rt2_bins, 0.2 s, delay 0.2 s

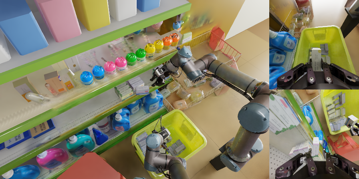R 648 -34 662, 24 52 -82, -90 43 1, 46. L 355 83 416, 14 -43 -89, -99 -2 -15, 34. Camera 111 465 1584, 49 -32 -81, -54 -84 0

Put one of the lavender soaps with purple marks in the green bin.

0 131 135 117 128 128 127 86 118 119 84 139 137 128 255
